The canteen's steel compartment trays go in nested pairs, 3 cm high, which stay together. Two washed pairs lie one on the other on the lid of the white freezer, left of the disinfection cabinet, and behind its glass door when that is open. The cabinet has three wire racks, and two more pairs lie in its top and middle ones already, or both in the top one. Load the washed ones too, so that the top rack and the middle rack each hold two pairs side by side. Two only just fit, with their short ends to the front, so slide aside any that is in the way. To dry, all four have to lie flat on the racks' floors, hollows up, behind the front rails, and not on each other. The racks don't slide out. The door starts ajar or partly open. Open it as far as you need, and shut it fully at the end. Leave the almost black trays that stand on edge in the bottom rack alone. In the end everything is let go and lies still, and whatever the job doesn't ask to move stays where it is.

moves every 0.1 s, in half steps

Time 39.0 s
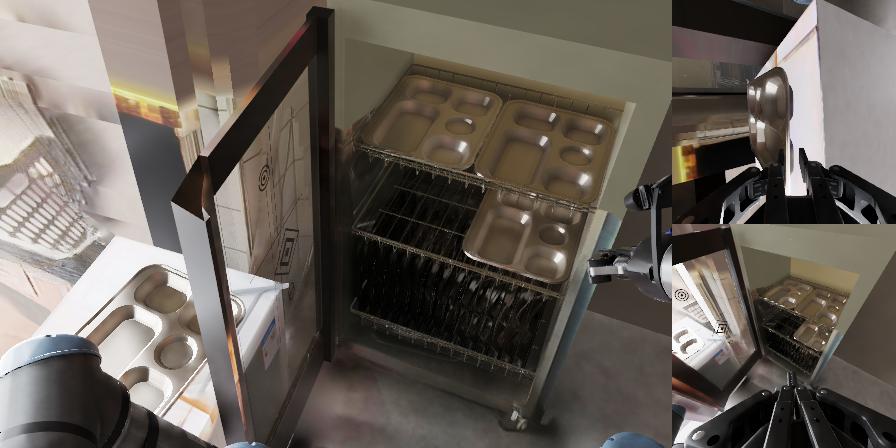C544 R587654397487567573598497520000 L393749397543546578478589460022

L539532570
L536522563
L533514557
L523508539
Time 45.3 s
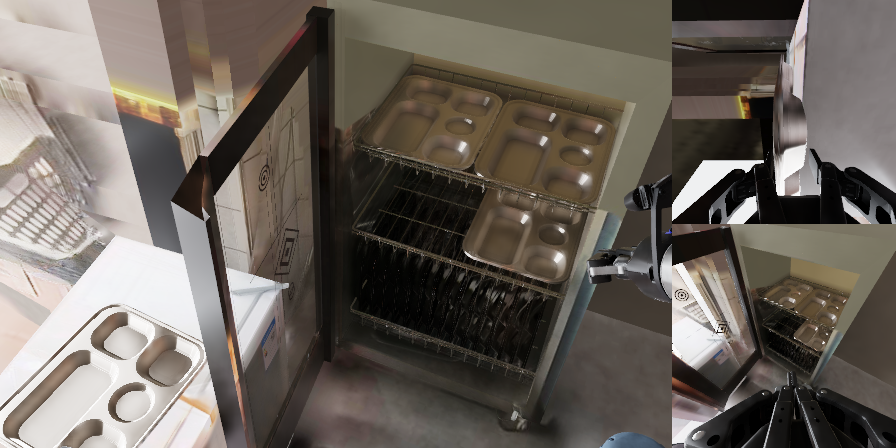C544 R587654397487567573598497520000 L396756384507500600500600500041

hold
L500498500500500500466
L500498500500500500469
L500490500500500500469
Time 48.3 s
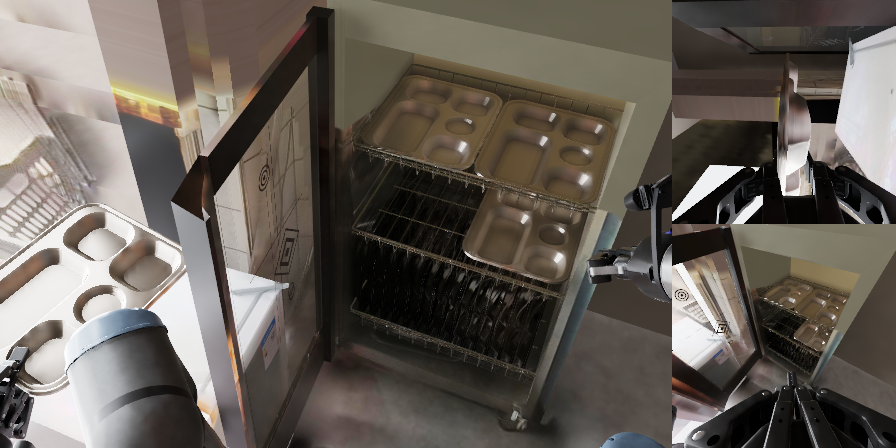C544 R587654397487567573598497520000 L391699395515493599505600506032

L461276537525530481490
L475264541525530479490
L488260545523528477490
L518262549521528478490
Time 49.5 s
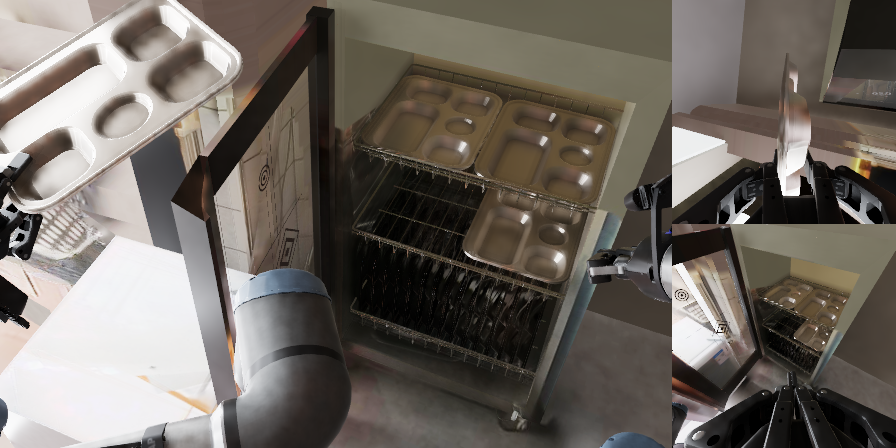C544 R587654397487567573598497520000 L415624411544472585525595519032

L707382567492516515490
L707396581490508517490
L706408593486500518490
L709426601483490520490
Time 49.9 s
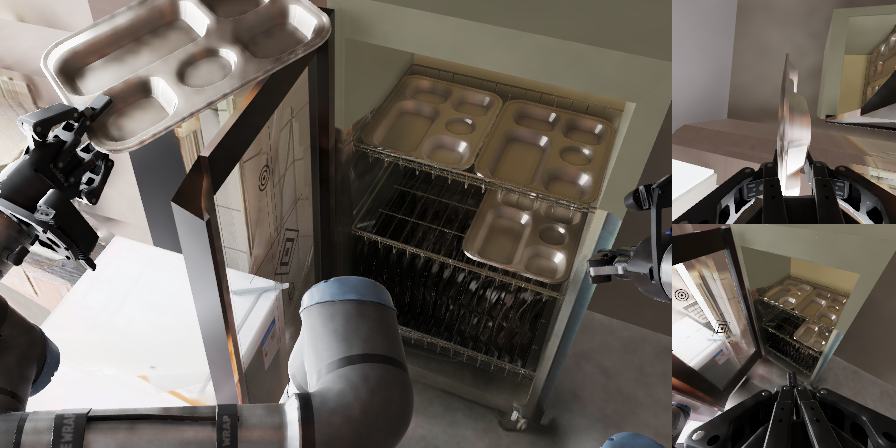C544 R587654397487567573598497520000 L440611421549478584519597514032

L710440608483484520490
L714464606481476522490
L716484604479472524490
L714512592477472523490
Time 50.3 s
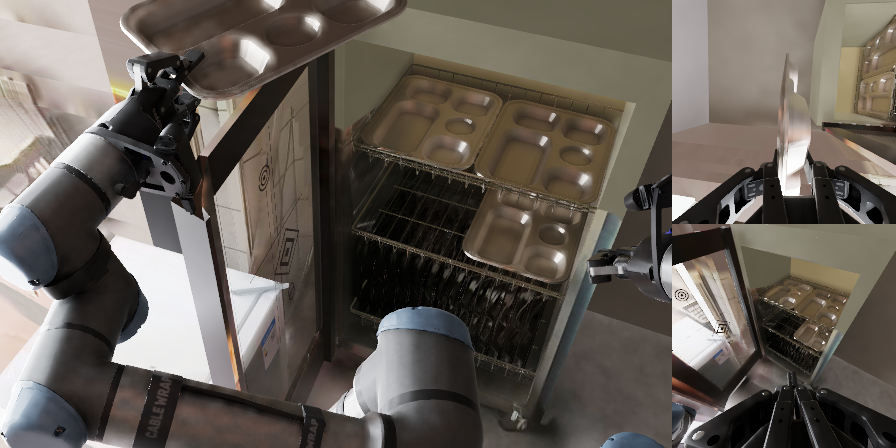C544 R587654397487567573598497520000 L466606435543490590509599507032

L711532582477472525490
L696548561479476524490
L683558548481480522490
L666564525486482518490
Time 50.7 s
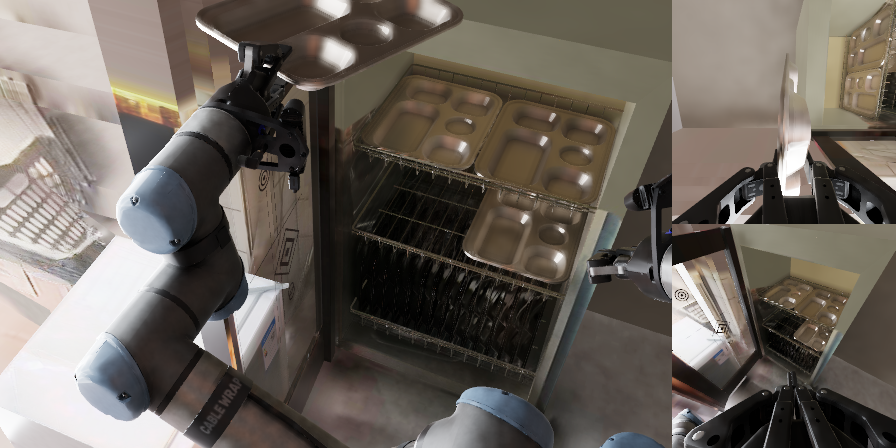C544 R587654397487567573598497520000 L490611444534503594500600497032

L654568510490482515490
L641572488496482512490
L633574471501482508490
L622586461503482506490
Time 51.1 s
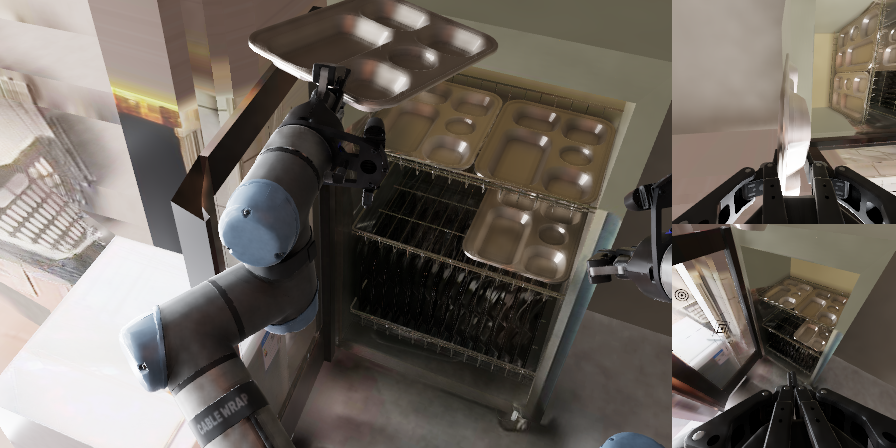C544 R587654397487567573598497520000 L508621445526508596495600493032

L614600456504482502490
L606624459502480500490
L599646464500480500490
L598672474498478500490
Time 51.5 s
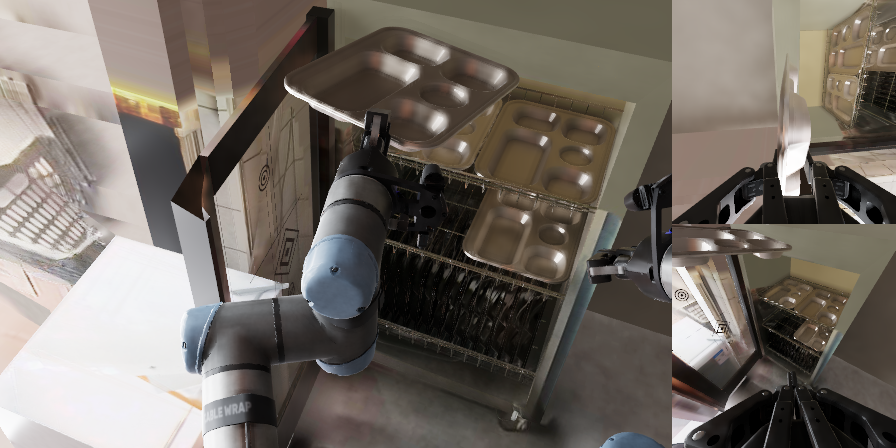C544 R587654397487567573598497520000 L521635440519508598494600493032

L599692482496478499490
L599704486496476501490
L600710491494476501490
L590696489496478503490
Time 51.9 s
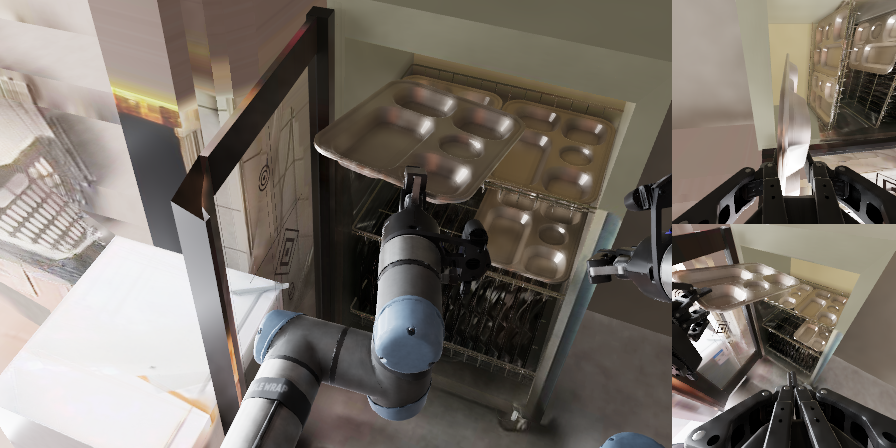C544 R587654397487567573598497520000 L532660440509511599494599490032

L582678486496480503490
L562638486498484504490
L548604488498488502490
L529566492500492500490
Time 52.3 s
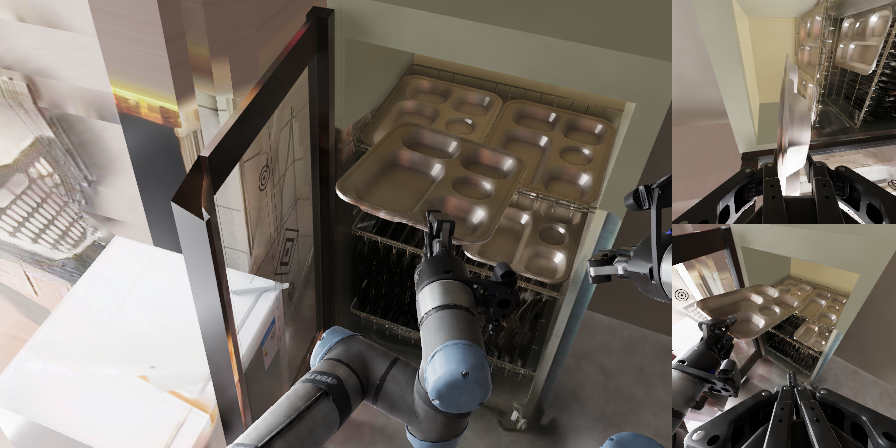C544 R587654397487567573598497520000 L540677439502513599494599487032

L517538494
L508518497
L504506499
hold
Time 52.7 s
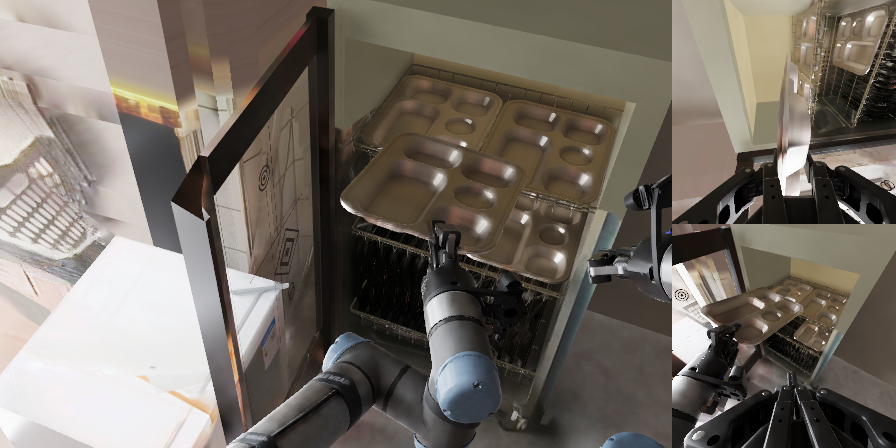C544 R587654397487567573598497520000 L542682438500513599494599487032

hold
hold
hold
hold
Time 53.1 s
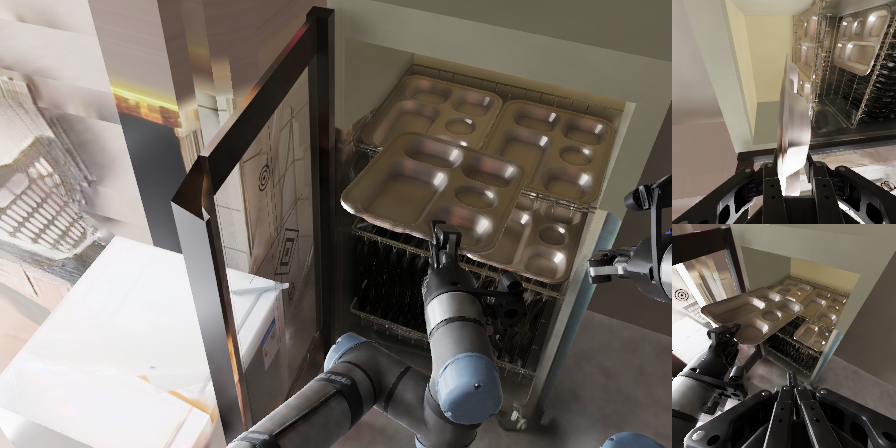C544 R587654397487567573598497520000 L543682438500513599494599487032

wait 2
L498512504
L495524505
L488560513502498500490
L483596520
L474642527504496499490
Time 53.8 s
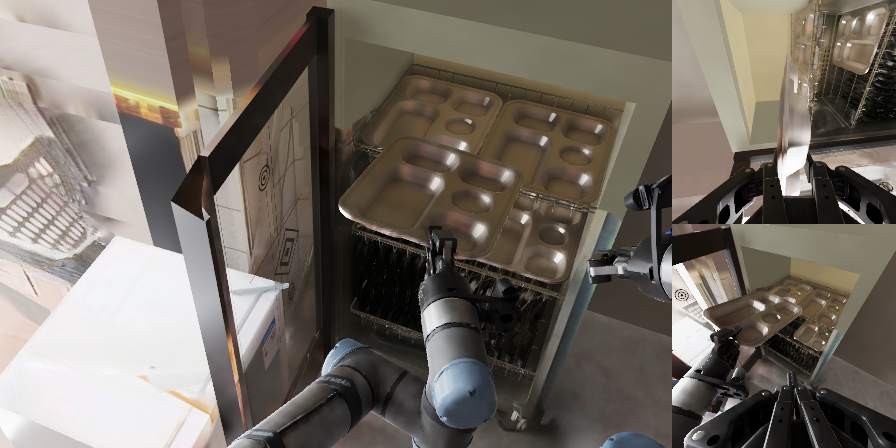C544 R587654397487567573598497520000 L541688440500512599495599488032

L465678534504496499490
L459704537
L453720538
L450728542498498502490
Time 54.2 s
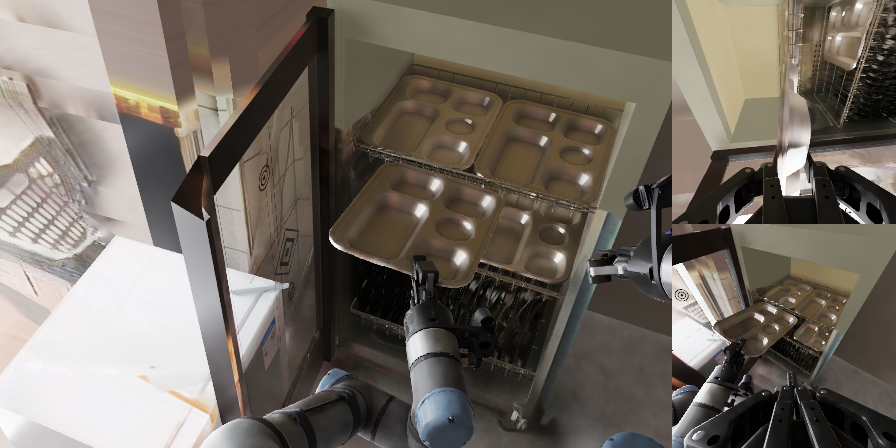C544 R587654397487567573598497520000 L537711445498510599495599490032

L448732546
L451730554494500501490
L454728563492502501490
L468698577490504499490
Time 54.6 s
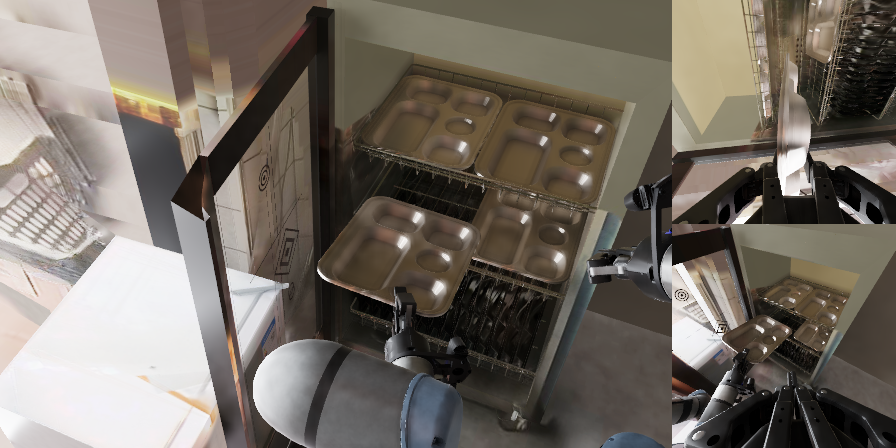C544 R587654397487567573598497520000 L532738452498512599495599488032

L481670588490504497490
L498622596492502497490
L513584604494502497490
L530558631
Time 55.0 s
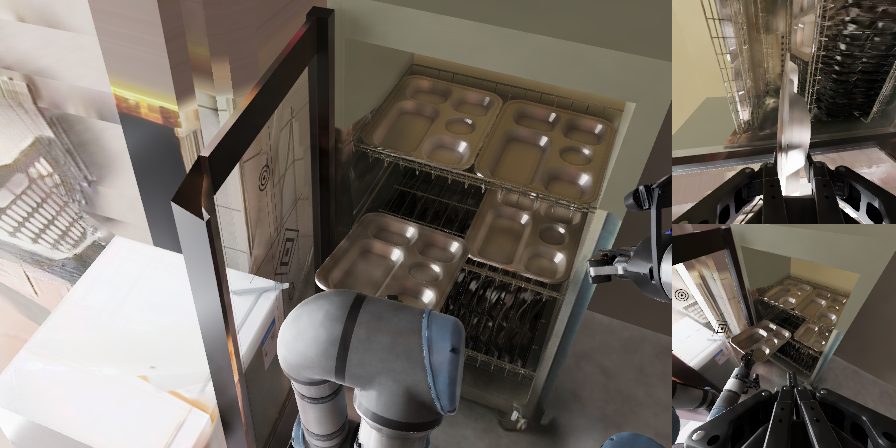C544 R587654397487567573598497520000 L531755463500516599496599484032

L543544653
L554536674496500499490
L560530689
L568524694494498501490
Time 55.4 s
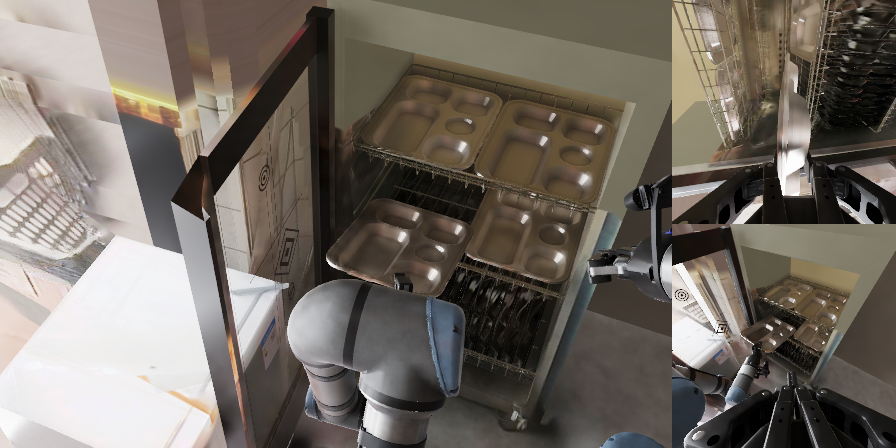C544 R587654397487567573598497520000 L537759483500517599496599483032

L572518695494498501490
L574514693494496503490
L577510689494496503490
L577510687494496503490
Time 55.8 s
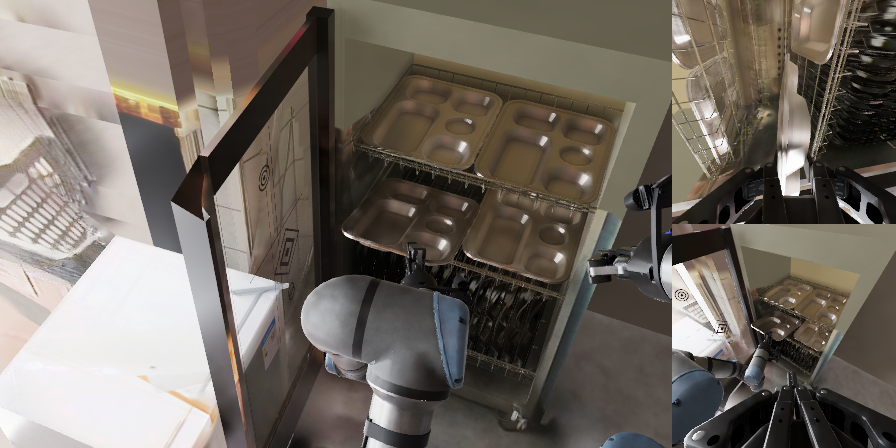C544 R587654397487567573598497520000 L545761507498519598495598481032

L577508685494498503490
L570510674494498503490
L564512661494498503490
L550520644494498503490
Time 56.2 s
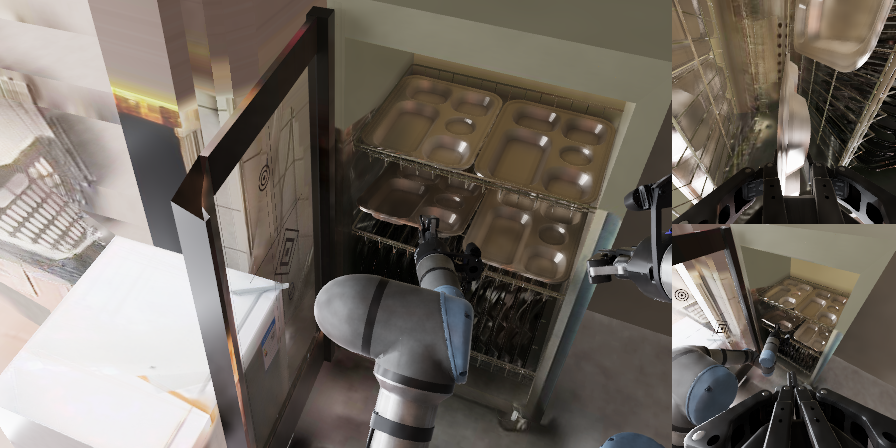C544 R587654397487567573598497520000 L554762528497522598494597478032

L536528626492498503490
L525532606492498503490
L515536589491498505490
L508534566491498505490
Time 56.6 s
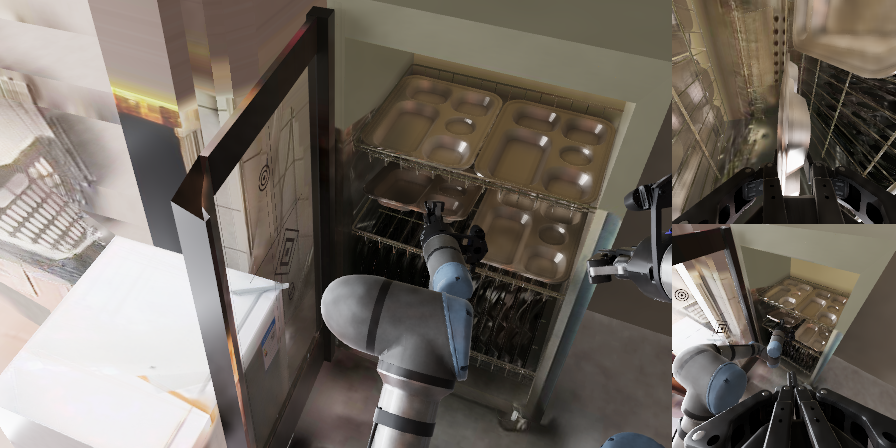C544 R587654397487567573598497520000 L557765541496524597493597475032

L506534547491498505490
L502526529492498503490
L502518516494498503490
L499512508
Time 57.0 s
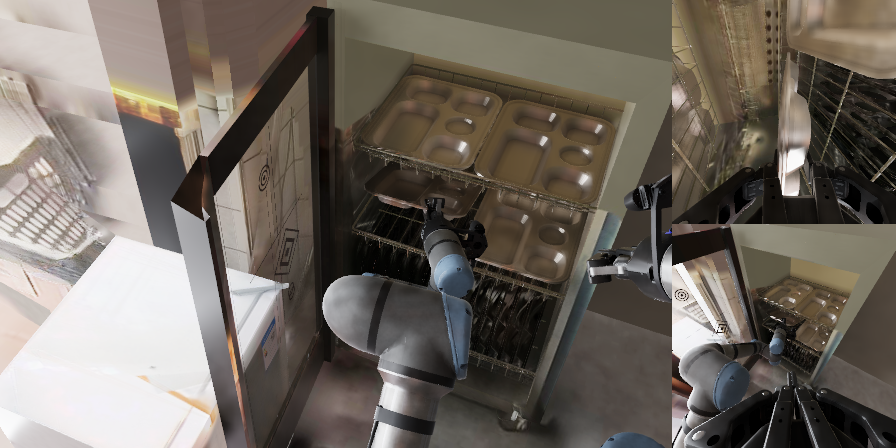C544 R587654397487567573598497520000 L558768546495528596492596472032

L499506504
L500504500
hold
hold
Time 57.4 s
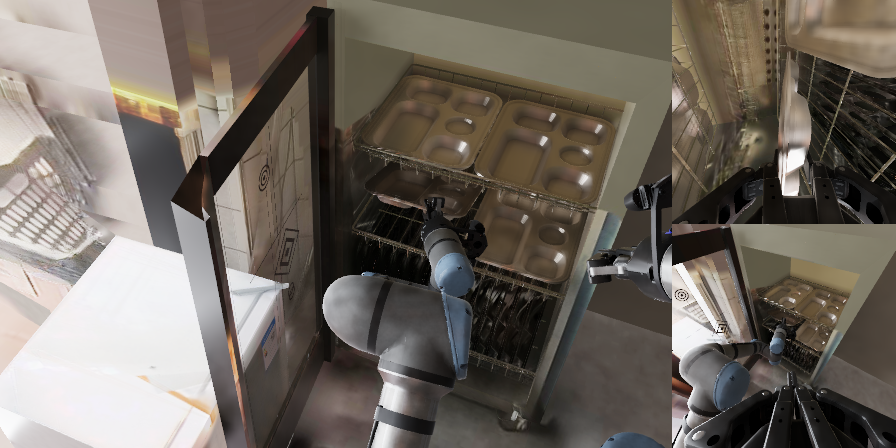C544 R587654397487567573598497520000 L558769547495528596492595471032

hold
hold
L499506504498502502531
L497510506495504505531
L496514512491508509531
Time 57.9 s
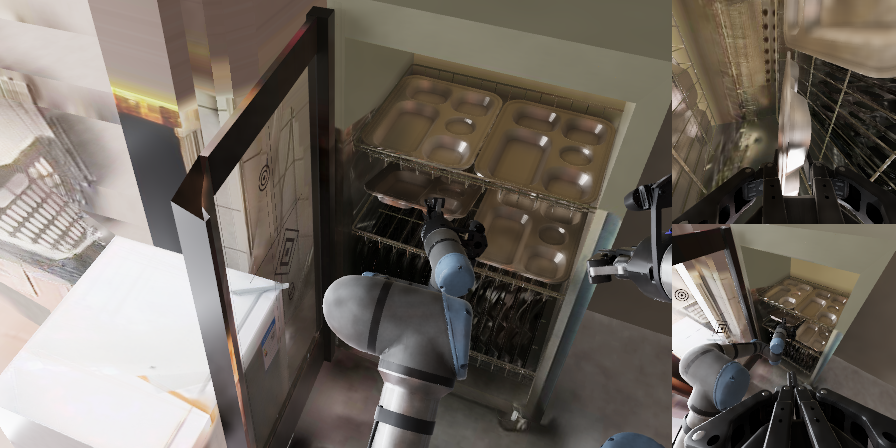C544 R587654397487567573598497520000 L558769547495529596491595471034

L494518515486510512531
L496522516480510516526
L496522516476508515510
L498524514472506517500
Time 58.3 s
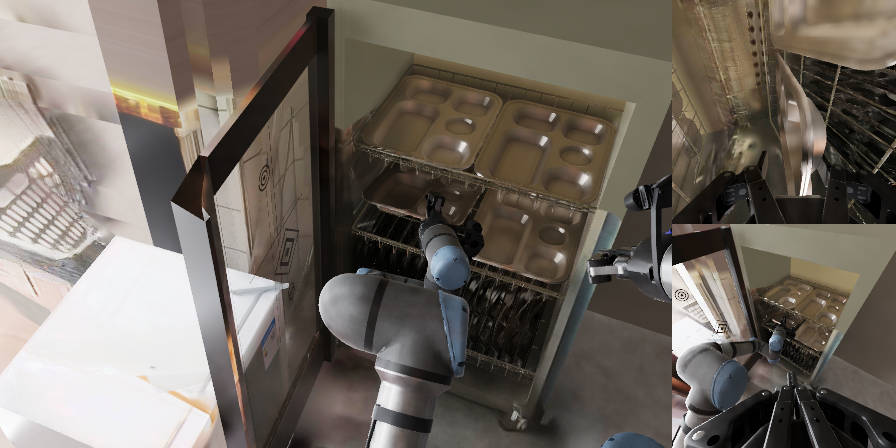C544 R587654397487567573598497520000 L557772548497536593484592464063

L498526512468502516500
L497528510466502516500
L497528506463500518500
L498528504463500518500
